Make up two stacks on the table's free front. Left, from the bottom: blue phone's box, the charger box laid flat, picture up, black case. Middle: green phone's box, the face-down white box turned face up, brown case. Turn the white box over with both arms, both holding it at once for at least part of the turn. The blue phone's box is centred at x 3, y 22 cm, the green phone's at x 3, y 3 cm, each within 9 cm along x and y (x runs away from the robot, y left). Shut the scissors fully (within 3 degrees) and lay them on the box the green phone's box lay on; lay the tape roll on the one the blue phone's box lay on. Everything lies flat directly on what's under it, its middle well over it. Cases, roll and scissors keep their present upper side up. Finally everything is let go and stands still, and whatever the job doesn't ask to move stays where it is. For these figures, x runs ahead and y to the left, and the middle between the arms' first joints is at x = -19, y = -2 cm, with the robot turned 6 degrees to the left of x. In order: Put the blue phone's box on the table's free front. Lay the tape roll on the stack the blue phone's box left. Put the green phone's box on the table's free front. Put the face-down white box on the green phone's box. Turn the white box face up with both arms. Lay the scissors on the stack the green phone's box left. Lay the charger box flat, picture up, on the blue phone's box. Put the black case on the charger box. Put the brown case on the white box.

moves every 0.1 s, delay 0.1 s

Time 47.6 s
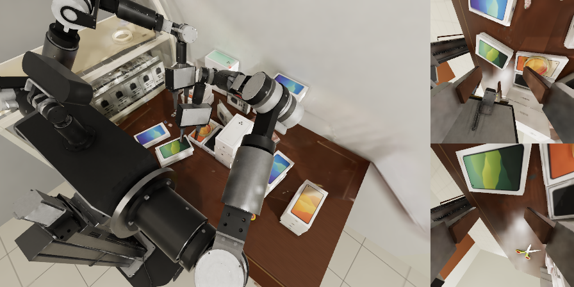C557 R474689374488593465587527542064e525579340 L468675415491593463562534571062e404566421

R536482452505498473505 L559507517519509490507e514525519
R540487452504500476505 L559510518516508487505
R543493453504501481500 L556516518515508487506
R544499454504502484500 L555521518514508486505e515533517
R544504454504504488500e506480477 L548527515514510488500e515537518
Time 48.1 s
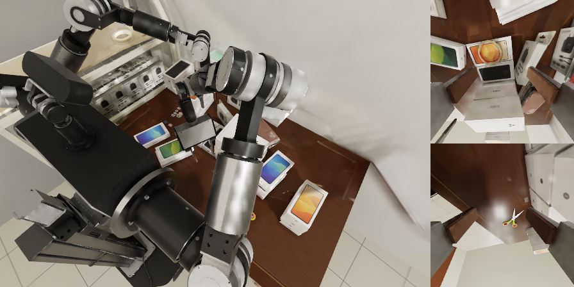C557 R495684349527592472590486542069e512555323 L500681426511599495576495565073e412579427

R544508455504504492500e516485480 L541532513516511490500
R542514456503505498500 L529529507513510494500
R542518457502507501500 L518523503509508497500
R540524459502509507500 L508513501504504498500
R538530461502510512500 L501504500
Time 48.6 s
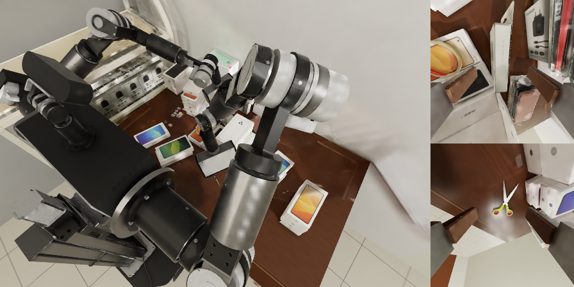C557 R518693326526593475593483531069e528551312 L514694430523597513583474549073e418594433

R532536465501512518500
R526540470500513523500
R518532478500510520500
R513523485500508515500
R506512493500504507500
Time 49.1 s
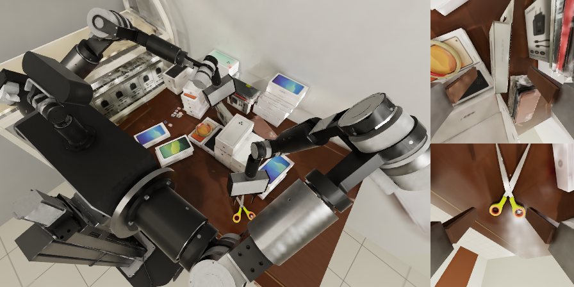C557 R530710313489596475598515514069e565563303 L514694431523597513583474549073e418595433

R501504498
Re504503498
Re505503498
hold
hold
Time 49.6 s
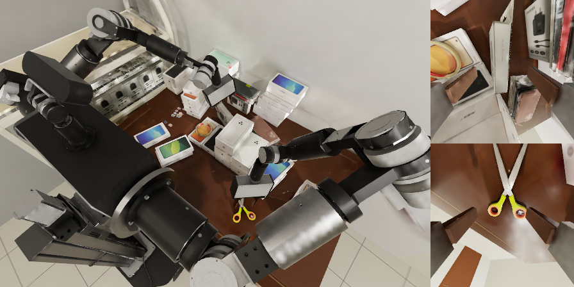C557 R530711312487596475598516513069e572567299 L514694431523597513583474549073e418595433

hold
hold
hold
hold
R501514500505501495500 L502515500
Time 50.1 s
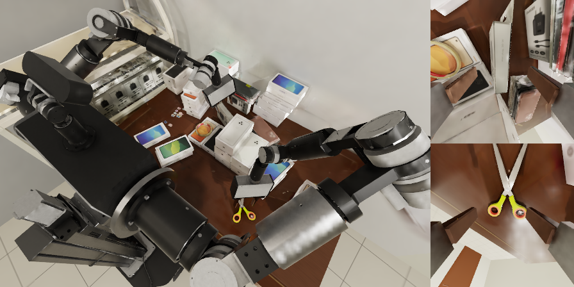C557 R531711312487596475598516513069e568567303 L514694431523597513583474549073e418597434

R502528500510501490500 L505529500
R502528497509499491500 L505533500
R501525497507499492500 L505531500500499501500
R501518498503500495500 L504524501
R502512497 L504520500
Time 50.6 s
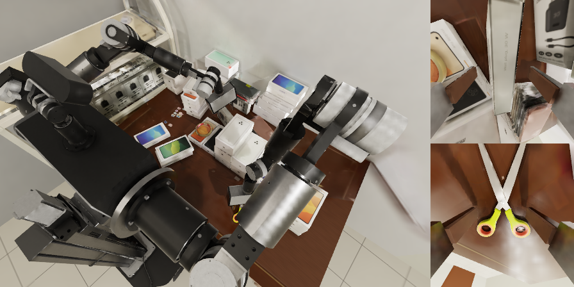C557 R531724312501599490599500513069e550566320 L516708431522597513583474550073e421609436

R500507499500500500460 L502510501500500500487
R500502499500499500460 L500503500500500500487
R500500500500500500476 L500499500500500500460
R500500500500500500490 L500499500500500500460
R500500500500500500495 L500500500500500500460
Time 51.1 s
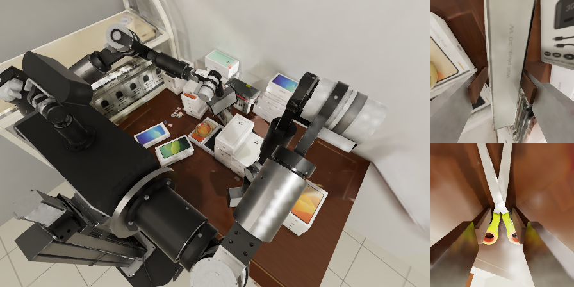C557 R531726312501599490599500513026e546568324 L517711431522597513583475550034e421614437

L500500499500500500467
R500500500500500500488 L499499499500500500473
R500500500500500500488 L499499499500500500473
R500500500500500500494 L500498500500499500473
R500500500500500500494 L500496500
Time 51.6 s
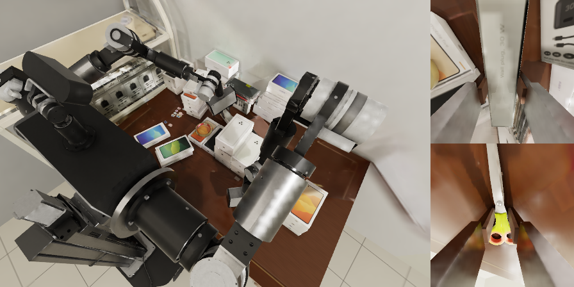C557 R531726312501599490599500513019e548567322 L517710431522597513583475550028e421613437

R500495500500500500491 L503484499
R500491500 L506473499
R500481500497500503490e541492464 L504464497
R500473500495500505490e559493447 L500458494
R498473504497500505490 L499462494e495467492
